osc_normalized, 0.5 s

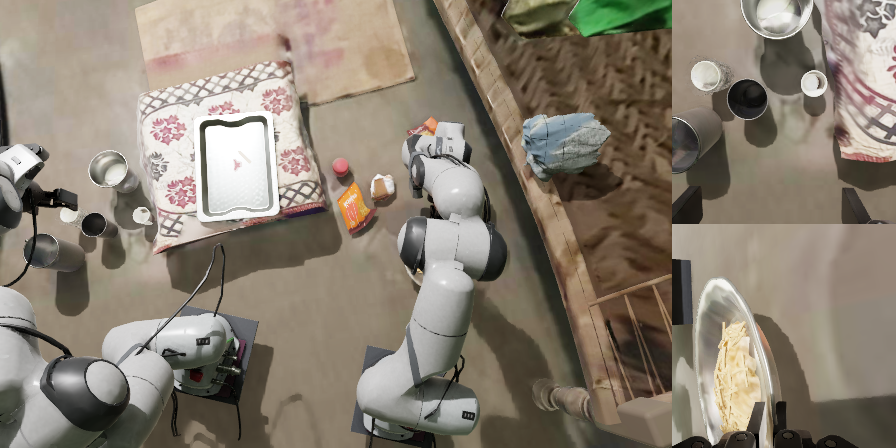R 442 -318 56, -82 -11 -56, 56 7 -83, 9. L 239 623 410, 0 -1 -100, 31 -95 0, 88. Camera 126 -71 1461, 20 4 -98, 21 -98 0

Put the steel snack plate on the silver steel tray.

[0.007, 0.000, 0.115, -0.009, -0.002, 0.000, 1.00, 0.000, 0.000, 0.000, 0.000, 0.000, 0.000, -1.00]
